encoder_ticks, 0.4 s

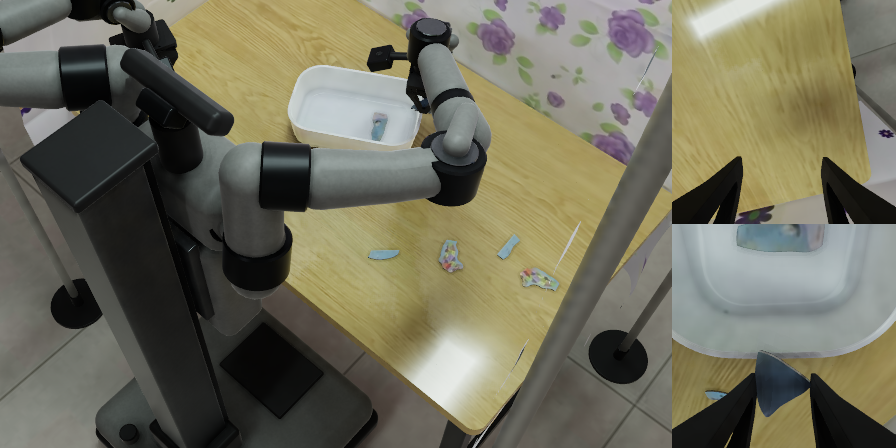R joints -79 38 -70 -98 -3 22 -80, 516 -72 101, 0 0 -100, 88 47 0, 33. L joints -89 135 -87 -146 -8 -18 -78, 198 310 146, 0 0 -100, -94 34 0, 50. Torso joints 469. Base. Camera -359 -639 1260, 41 37 -84, 67 -74 0
1155,2475,1248,938,2009,2300,1138,33,1035,3584,1054,387,1952,1843,1162,50,469,0,0,2048

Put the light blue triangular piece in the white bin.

1158,2358,1186,887,2023,2474,1204,29,1035,3584,1054,387,1952,1843,1162,50,469,0,0,2048
